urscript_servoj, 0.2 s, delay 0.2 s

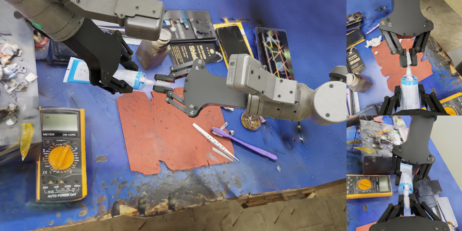R joints 38 55 -59 -115 28 17 25, 400 -4 229, 34 82 -45, 91 -18 37, 10. L joints -68 42 75 -82 -33 8 -72, 419 40 210, -19 -73 -66, -94 32 -8, 32. Camera 153 201 708, 34 -39 -85, -15 -92 36
servoj([0.6691, 0.9684, -1.0286, -2.0070, 0.4869, 0.2892, 0.4302]) # right
rq_move(219) # right
servoj([-1.1882, 0.7300, 1.3077, -1.4267, -0.5826, 0.1457, -1.2489]) # left
rq_move(143) # left

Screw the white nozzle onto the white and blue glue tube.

servoj([0.6853, 0.9838, -1.0485, -2.0089, 0.3474, 0.2021, 0.4539]) # right
rq_move(255) # right
servoj([-1.1874, 0.7301, 1.3070, -1.4259, -0.5847, 0.1428, -1.2489]) # left
rq_move(255) # left
